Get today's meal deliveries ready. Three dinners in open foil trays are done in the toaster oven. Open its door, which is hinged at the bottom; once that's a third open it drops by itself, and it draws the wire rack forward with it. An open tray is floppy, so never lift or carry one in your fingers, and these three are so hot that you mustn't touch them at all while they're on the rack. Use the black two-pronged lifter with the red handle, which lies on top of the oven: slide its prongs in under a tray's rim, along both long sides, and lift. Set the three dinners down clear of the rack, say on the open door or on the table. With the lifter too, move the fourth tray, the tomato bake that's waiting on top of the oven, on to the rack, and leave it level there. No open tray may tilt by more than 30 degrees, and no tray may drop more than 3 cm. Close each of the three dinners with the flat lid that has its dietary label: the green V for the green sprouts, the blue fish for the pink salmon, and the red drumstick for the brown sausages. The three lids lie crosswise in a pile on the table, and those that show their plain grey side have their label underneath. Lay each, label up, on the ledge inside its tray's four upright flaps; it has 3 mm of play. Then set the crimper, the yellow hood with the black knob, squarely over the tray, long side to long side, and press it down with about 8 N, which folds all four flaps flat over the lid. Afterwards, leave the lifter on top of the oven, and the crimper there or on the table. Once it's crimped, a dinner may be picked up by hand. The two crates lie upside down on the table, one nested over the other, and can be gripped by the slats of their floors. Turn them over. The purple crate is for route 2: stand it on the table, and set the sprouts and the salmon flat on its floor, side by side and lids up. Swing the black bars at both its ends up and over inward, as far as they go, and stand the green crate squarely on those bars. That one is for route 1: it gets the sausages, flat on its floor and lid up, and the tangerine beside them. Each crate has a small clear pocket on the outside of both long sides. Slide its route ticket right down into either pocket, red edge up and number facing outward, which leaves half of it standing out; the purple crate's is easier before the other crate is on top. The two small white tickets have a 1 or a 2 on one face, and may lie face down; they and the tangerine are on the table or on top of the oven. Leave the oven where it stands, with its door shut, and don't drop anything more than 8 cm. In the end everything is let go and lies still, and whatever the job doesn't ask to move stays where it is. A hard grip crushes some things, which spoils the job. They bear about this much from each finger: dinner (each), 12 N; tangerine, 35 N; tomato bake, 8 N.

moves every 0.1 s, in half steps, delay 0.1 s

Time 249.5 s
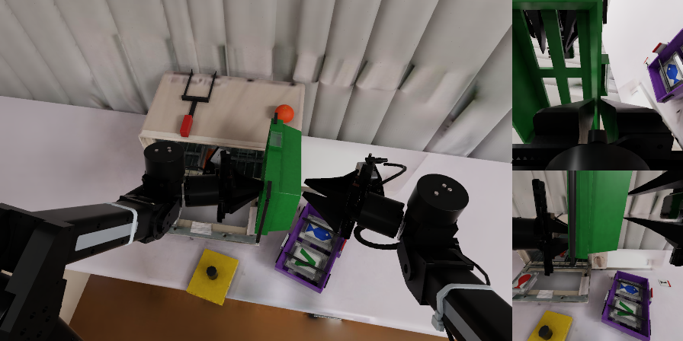C558 R523621318411512543498403522029 L509639329597518515485597480007

R546534476505494457500 L517524492515516541494
R543538475505492455500 L515522490517516540494
R546538476505494455500 L515522490517516540494
R548536476505494455500 L515522490517516540494
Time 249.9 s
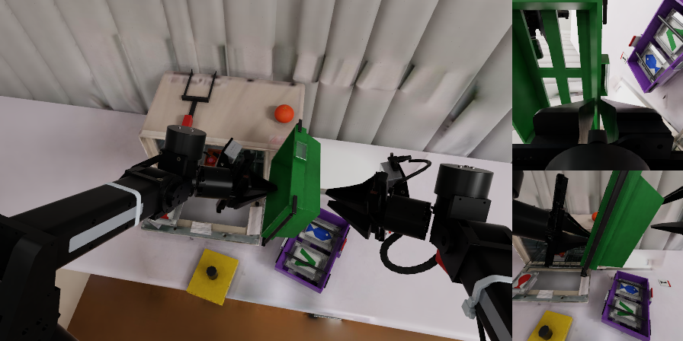C558 R532625314415533541472406518029 L512642329591541510460591492007

R548534478507494455500 L515520490515516541494
R548532478507492455500 L515520490515516541494
R548530480505492455500 L515520490515516539494
R548530480505494455500 L513520492515516539494
